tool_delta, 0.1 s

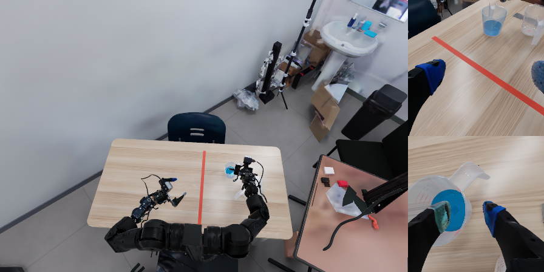R 236 1240 563, -2 75 66, 97 16 -15, 34. L -119 1152 412, 79 27 55, 58 0 -82, 90. Camera 1354, 1 84 54, 100 -1 0

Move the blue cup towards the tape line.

R492499508500499500500 L500500500500500500501
